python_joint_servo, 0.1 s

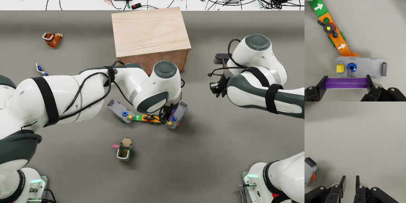R joints 26 -19 4 -154 2 135 30, 338 -326 175, 0 0 -100, -1 -100 0, 22. L joints -67 30 2 -100 -10 138 -114, 275 -115 122, -4 -15 -99, 83 -56 6, 72. Camera -60 -3 1028, 40 -3 -92, -3 -100 2
right.servo_j([0.452, -0.334, 0.075, -2.685, 0.028, 2.355, 0.528])
right.gripper.move(0.022)
left.servo_j([-1.169, 0.530, 0.039, -1.752, -0.177, 2.404, -1.990])
left.gripper.move(0.072)

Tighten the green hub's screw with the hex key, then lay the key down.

right.servo_j([0.452, -0.327, 0.075, -2.679, 0.029, 2.354, 0.528])
left.servo_j([-1.160, 0.544, 0.030, -1.763, -0.173, 2.448, -1.951])
left.gripper.move(0.033)
